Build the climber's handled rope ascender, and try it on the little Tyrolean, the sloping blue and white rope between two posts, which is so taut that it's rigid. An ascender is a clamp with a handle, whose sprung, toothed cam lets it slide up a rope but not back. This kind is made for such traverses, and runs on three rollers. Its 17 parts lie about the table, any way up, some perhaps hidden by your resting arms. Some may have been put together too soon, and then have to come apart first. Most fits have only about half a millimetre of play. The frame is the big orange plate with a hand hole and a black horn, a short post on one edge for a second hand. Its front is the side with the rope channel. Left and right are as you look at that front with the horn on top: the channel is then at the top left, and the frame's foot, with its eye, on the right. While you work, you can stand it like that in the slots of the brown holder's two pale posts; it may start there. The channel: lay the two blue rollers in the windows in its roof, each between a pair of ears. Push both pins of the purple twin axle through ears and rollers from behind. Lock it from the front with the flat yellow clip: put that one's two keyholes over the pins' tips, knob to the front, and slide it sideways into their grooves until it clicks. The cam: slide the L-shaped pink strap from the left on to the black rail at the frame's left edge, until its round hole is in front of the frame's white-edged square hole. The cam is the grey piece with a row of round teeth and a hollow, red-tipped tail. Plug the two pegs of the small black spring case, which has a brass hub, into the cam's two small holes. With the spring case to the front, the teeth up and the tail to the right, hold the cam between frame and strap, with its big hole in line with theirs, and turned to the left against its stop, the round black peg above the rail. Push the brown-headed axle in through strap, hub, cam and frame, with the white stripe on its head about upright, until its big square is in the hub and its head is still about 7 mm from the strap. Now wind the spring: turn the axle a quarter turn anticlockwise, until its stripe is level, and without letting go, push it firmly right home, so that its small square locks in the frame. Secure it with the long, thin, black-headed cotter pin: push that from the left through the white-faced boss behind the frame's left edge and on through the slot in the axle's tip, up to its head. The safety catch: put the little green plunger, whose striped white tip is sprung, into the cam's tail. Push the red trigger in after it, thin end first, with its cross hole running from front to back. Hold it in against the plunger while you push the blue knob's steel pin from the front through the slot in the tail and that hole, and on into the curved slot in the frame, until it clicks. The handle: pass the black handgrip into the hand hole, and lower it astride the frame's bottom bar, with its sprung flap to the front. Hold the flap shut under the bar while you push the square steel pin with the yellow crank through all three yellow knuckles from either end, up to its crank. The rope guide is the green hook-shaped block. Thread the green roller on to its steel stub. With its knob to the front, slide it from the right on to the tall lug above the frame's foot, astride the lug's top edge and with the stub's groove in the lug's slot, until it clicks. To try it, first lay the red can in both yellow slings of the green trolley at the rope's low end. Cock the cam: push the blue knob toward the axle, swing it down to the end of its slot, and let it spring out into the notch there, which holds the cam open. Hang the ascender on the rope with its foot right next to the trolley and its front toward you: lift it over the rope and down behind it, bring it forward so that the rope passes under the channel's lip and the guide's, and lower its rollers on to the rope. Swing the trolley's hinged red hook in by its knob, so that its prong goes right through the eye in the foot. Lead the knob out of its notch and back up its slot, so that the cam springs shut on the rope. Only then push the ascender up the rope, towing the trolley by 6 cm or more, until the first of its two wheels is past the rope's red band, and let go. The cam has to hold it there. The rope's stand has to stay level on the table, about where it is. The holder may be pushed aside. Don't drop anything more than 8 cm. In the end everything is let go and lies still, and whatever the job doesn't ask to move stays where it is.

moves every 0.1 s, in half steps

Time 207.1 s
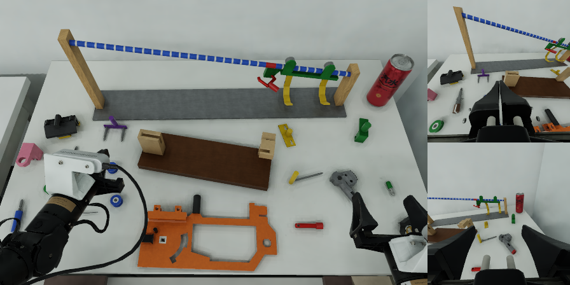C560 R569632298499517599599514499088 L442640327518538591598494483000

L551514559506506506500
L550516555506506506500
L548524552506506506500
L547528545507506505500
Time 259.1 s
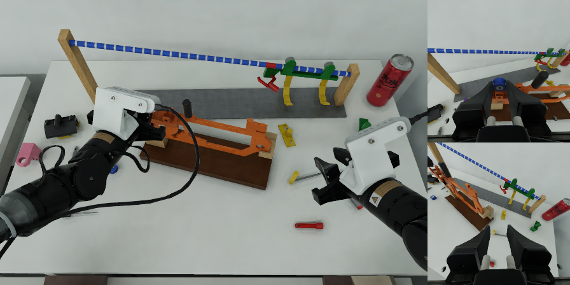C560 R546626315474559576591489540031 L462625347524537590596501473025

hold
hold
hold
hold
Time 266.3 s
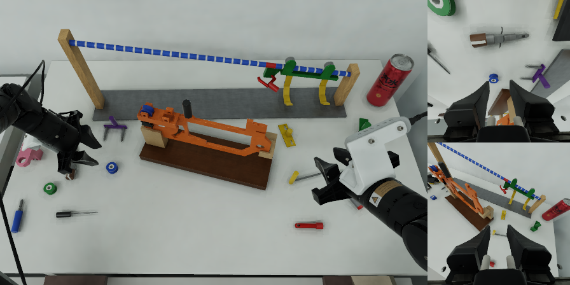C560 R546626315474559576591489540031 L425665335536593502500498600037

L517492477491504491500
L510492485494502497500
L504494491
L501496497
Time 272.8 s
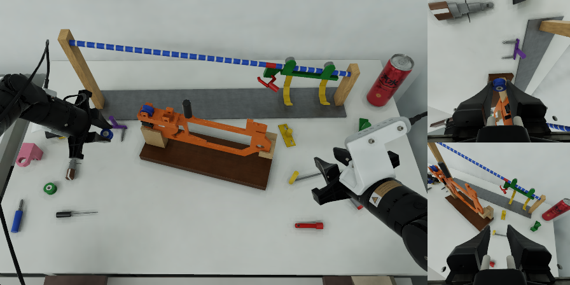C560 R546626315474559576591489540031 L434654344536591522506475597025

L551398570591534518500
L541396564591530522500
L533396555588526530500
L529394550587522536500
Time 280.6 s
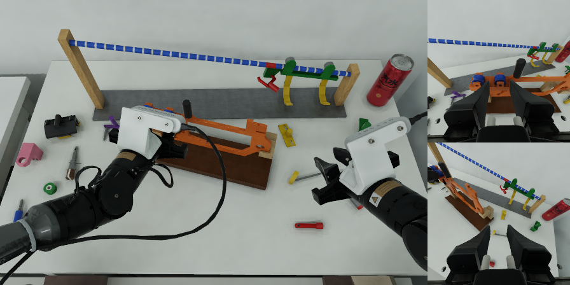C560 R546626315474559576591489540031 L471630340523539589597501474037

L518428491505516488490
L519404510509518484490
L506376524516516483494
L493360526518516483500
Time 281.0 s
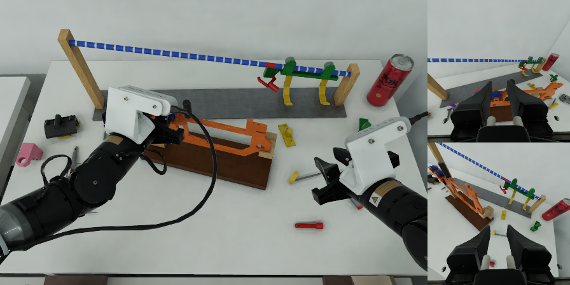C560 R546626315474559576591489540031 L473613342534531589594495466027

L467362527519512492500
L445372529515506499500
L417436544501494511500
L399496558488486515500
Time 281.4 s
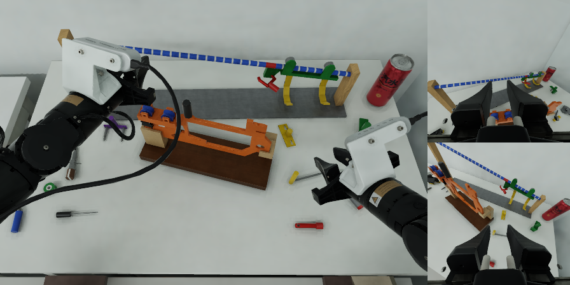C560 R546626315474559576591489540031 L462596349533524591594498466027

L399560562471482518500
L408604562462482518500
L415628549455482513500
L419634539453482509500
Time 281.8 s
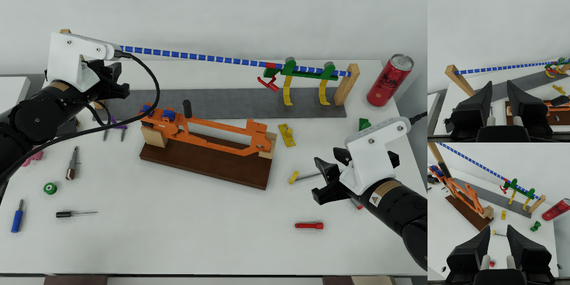C560 R546626315474559576591489540031 L446612358520545587597504475027

L418632525453482505500
L414630516454480502500
L415628506455480501500
L416626499455478501500
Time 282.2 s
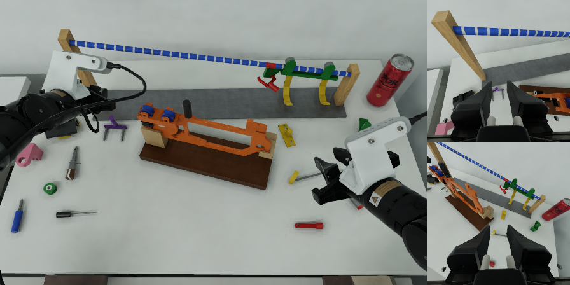C560 R546626315474559576591489540031 L431636361509568573599505484027

L428616497462478502500
L439608496469478501500
L488590495478484498500
L531576490483490493500
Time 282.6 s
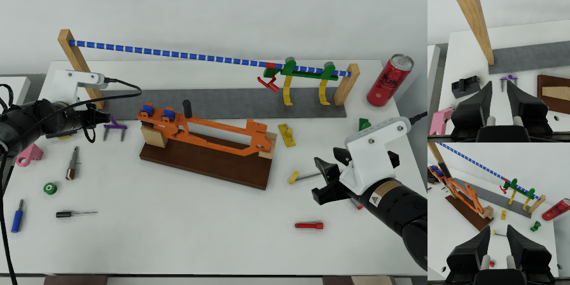C560 R546626315474559576591489540031 L423654360500579561600506492027

L548552488489492492500
L547534486491494491500
L527514490495494491500
L514506493496494493500
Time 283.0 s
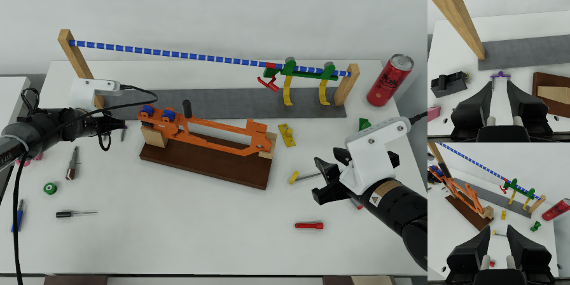C560 R546626315474559576591489540031 L429659359501582557600504494027

L505502493499496494500
L505500493499496494500
L505500493
L503500494
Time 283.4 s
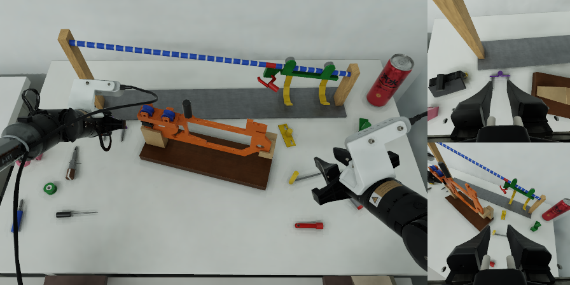C560 R546626315474559576591489540031 L429660359501582557600503494027

L503498494
L503498496
L503496496
L502496499
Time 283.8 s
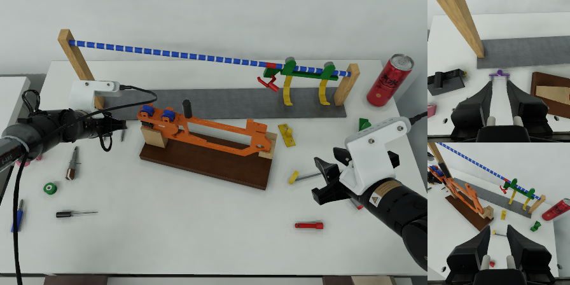C560 R546626315474559576591489540031 L430660358502582557600501496027

L502496499
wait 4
L499504514503500501500
L498508530507498501500
L498520535
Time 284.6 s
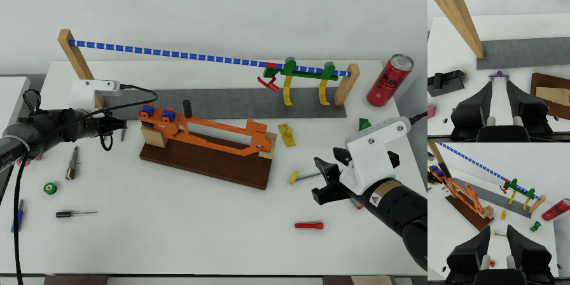C560 R546626315474559576591489540031 L430660360502582558600501496027

L498530535504500500500
L498524526
L498522522500502500500
L495518521
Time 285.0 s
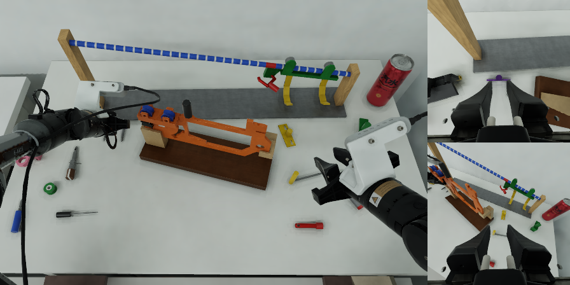C560 R546626315474559576591489540031 L430665362502582557600500495027

L494516519
L493514517
L493512517501498502500
L495508516
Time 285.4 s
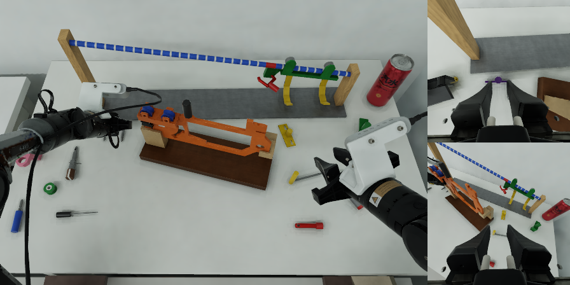C560 R546626315474559576591489540031 L431668363503582556600500495027

L494508514
L493508513
L495508512
L495508512501500502500
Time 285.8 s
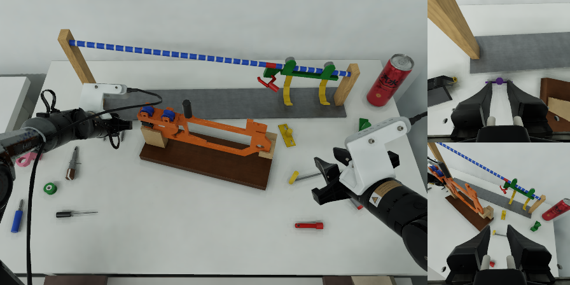C560 R546626315474559576591489540031 L430669364502583556600501495027

L495504512
L495502512
L496500509
L495500507
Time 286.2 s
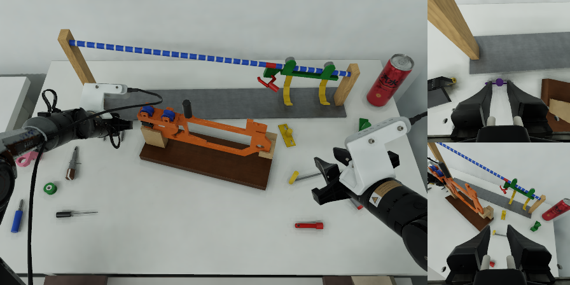C560 R546626315474559576591489540031 L430670364502583556600501495027

L495498507
L495500507
L495498507
L496498505
L497498504
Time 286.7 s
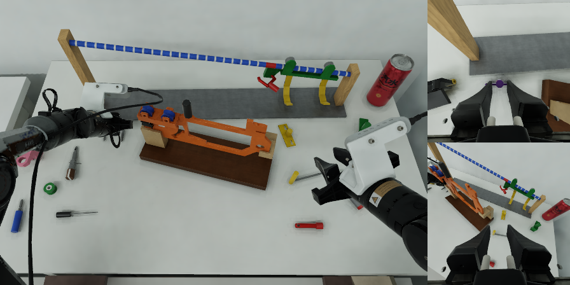C560 R546626315474559576591489540031 L430670365502583556600501495027

hold
hold
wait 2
L500500500502500499473
L500500500502500499473
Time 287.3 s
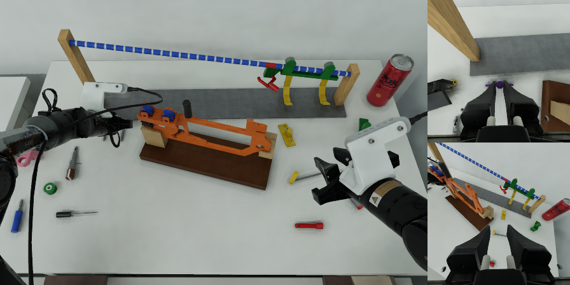C560 R546626315474559576591489540031 L430670365502583556600501495013

L500500500500500500487
L501502497499500498489
L501502497499500498489
L501502497499500498489
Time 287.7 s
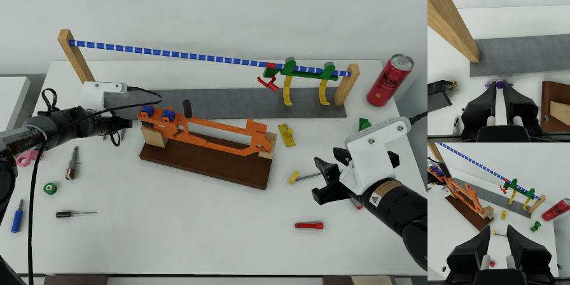C560 R546626315474559576591489540031 L430670365502582557600501495011

hold
hold
L500496491494502501490
L501490484489502501490
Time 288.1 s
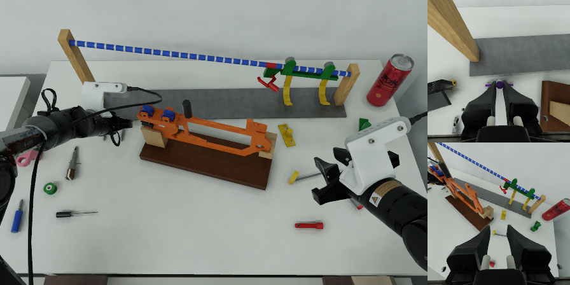C560 R546626315474559576591489540031 L430670365503582557600500495011

L501474488491500500490
L500458496496500500490
L499448507504498500490
L500444513511498499490
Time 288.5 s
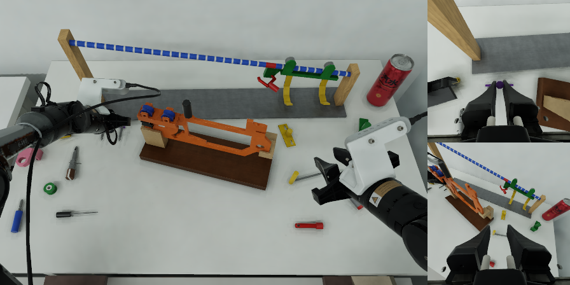C560 R546626315474559576591489540031 L430666364502584554600501495011

L499458512509498500490
L501474506
L500482504
L502486504
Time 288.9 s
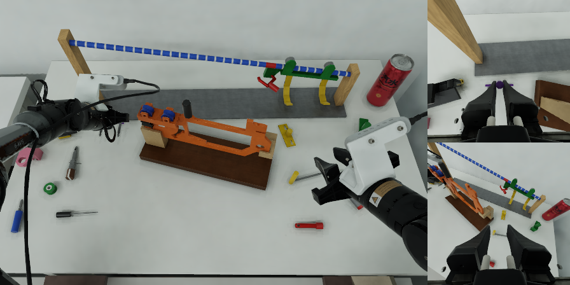C560 R546626315474559576591489540031 L430663365502583555600501495012

L502486504
L502486504
L502488504
L502492504
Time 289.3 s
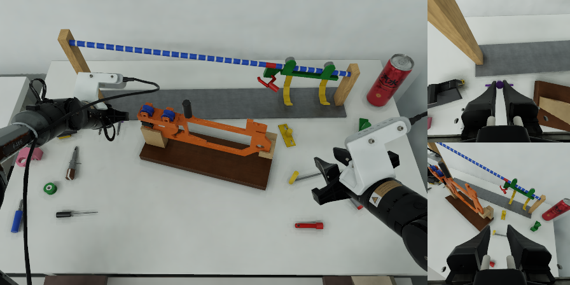C560 R546626315474559576591489540031 L430662365502583556600501496012

L501496502
hold
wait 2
R501500506492510511500
R502498512483520523500
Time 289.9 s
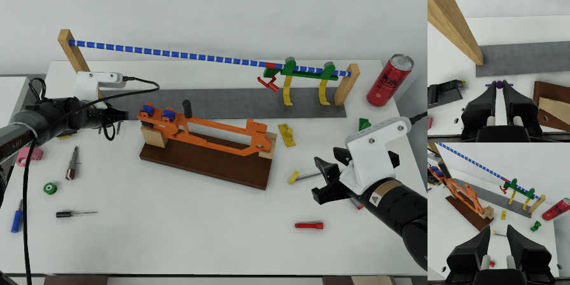C560 R546626315474559576592491538031 L430662365502583556600501496012

R501504524470536538500
R499510532461546550500
R498522539453554557500
R498530544450560560500
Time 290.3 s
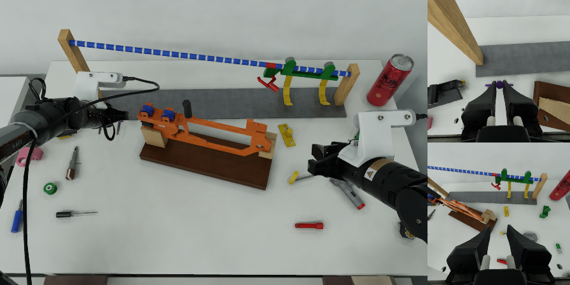C560 R546627320476567570597517518031 L430662365502583556600501496012

R497532545449564561500
R497536545449566561500
R498536544449566561500
R498538544449568558500
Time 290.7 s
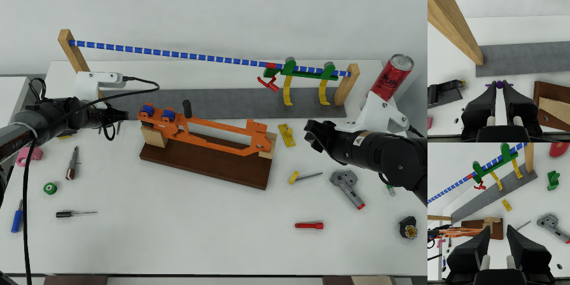C560 R546632329476577560584547474031 L430662365502583556600501496012

R497538542449568558500
R498540539450570556500
R500540538450570556500
R499540537450570556500
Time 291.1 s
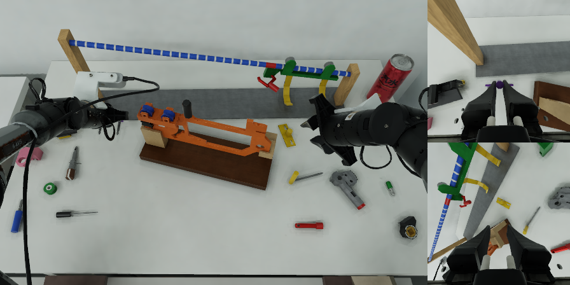C560 R546640338474583549549555432031 L430661365502583556600501496012

R501540536449570554500
R500540534449572554500
R501542531448570552500
R500542530450568551500
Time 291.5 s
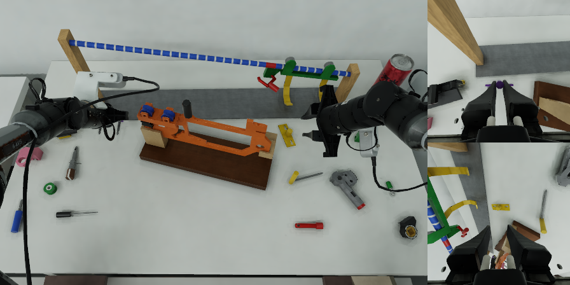C560 R548651349469587538495538408031 L430661365502583556600501496012

R500538521455562547500
R497532515457556543500
R495524507463546538500
R494518501468538533500
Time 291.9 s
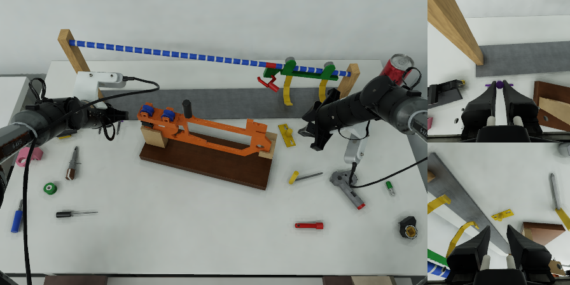C560 R551659354465588532462518409031 L430661365502583556600501496012

R492510493473528526500
R490504489477520521500
R487490484484510517500
R485480481490504515500
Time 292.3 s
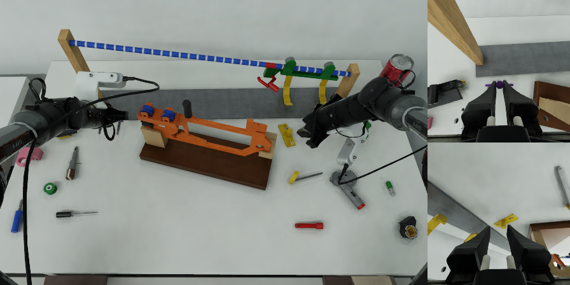C560 R552665357463588530447506416031 L430661365502583556600501496012

R483474477493498513500
R483472477494496510500
R483472477494496510500
R483472477494496510500
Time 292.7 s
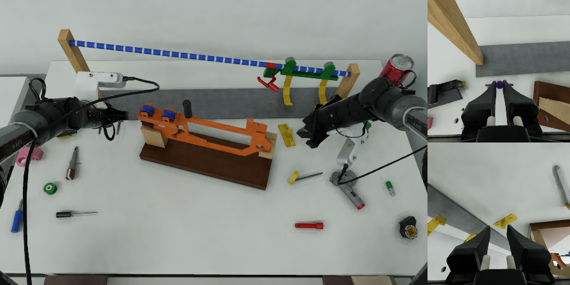C560 R552665356462588529446504416031 L430661365502583556600501496012

R484474479496496509500
R487478484497498506500
R492488489
R495498491
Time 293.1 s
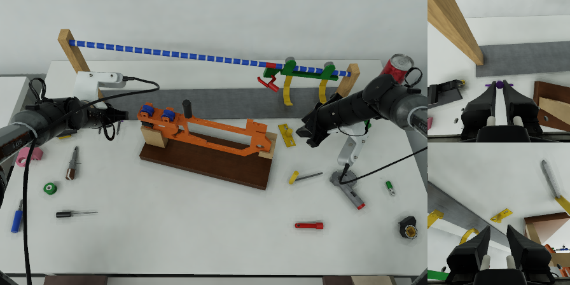C560 R550662355459587528447502415031 L430661365502583556600501496012

R497502495
R498504496
R499504498
R499502498
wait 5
R492514511502500499500
R484524522506502499500
R487524523506502499500
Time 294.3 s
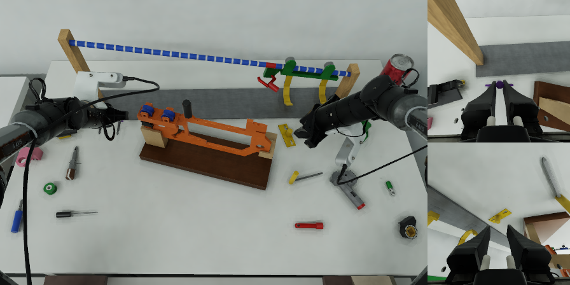C560 R549663355459587527446501416031 L430661365502583556600501496012

R486528521
R484530513502498499500
R487530509
R489528508
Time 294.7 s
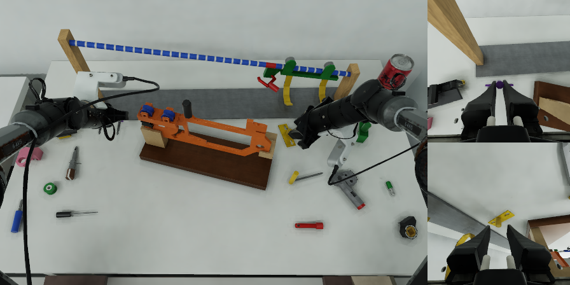C560 R547667357458587528446501416031 L430661365502583556600501496012

R489524508501496497500
R491522509
R495514507
R494510510
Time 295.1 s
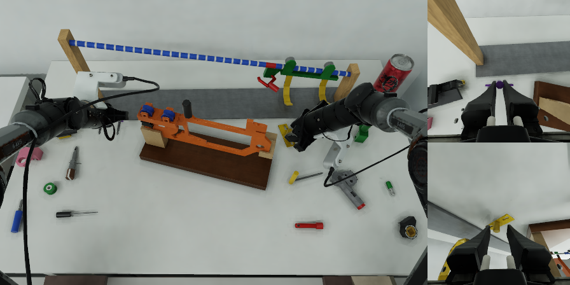C560 R545670357459587526447501415031 L430661365502583556600501496012

R495510512
R494512510
R494512510502498499500
R496508509
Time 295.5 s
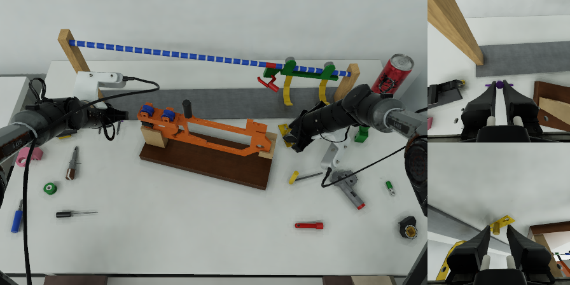C560 R545672357459587527447501415031 L430661365502583556600501496012

R498506508
R498500508
R498498510
R498498510
R498498510
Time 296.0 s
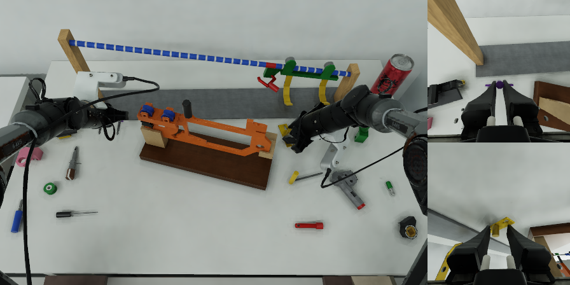C560 R545673357459587526447500415031 L430661365502583556600501496012

R500498509
R501498506
R500498504
hold
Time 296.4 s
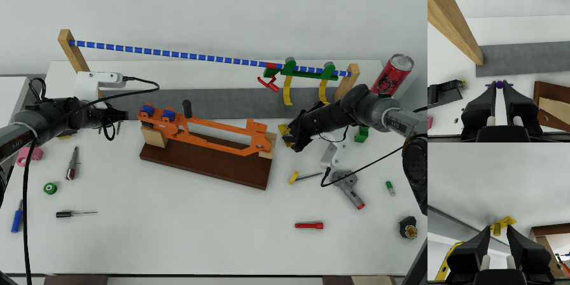C560 R544673358459587527448501415031 L430661365502583556600501496012

hold
hold
hold
R500500500500500500476
R500500500500500500476
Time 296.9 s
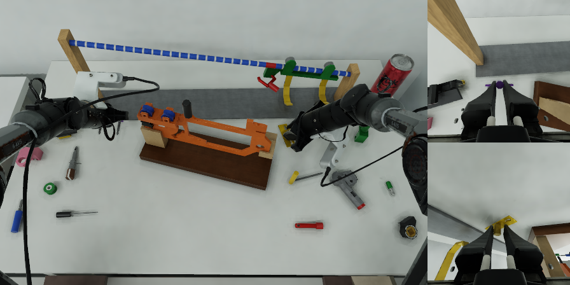C560 R544673358459587527448501415015 L430661365502583556600501496012

R500500500500500500488
R500500500500500500495
R500500500500500500495
R500500500500500500495
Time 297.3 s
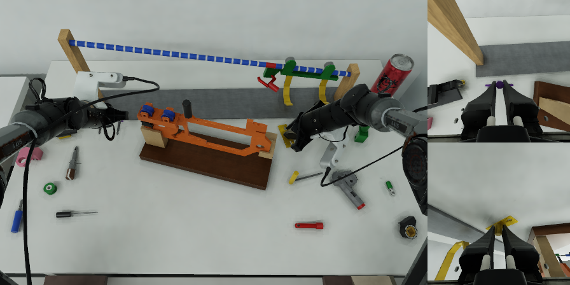C560 R544673358459587527448501415012 L430661365502583556600501496012

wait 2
R499490494498498501490
R496478488494496501490
R497466490
R502454495497498499490
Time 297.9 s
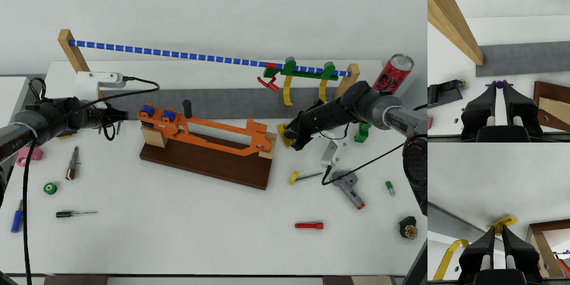C560 R544670357458587525449500414012 L430661365502583556600501496012

R504452500502502499490
R505456502504504498490
R504470500
R504482498
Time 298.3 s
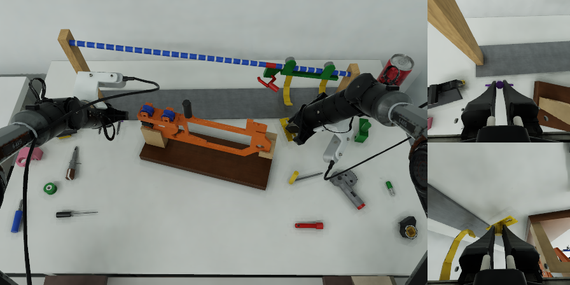C560 R544665358459587527447501415012 L430661365502583556600501496012

R503490496
R501492497
R501492497
R502494499
